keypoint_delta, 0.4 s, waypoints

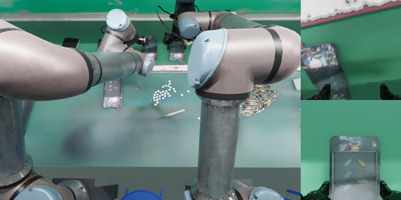R 138 774 666, 0 100 -1, 100 0 0, 88. L -80 721 656, 13 88 46, -97 3 22, 87. Camera 780, -1 91 42, 100 1 0

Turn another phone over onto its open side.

R523469498483490530476508479 L500500500496500501504500499
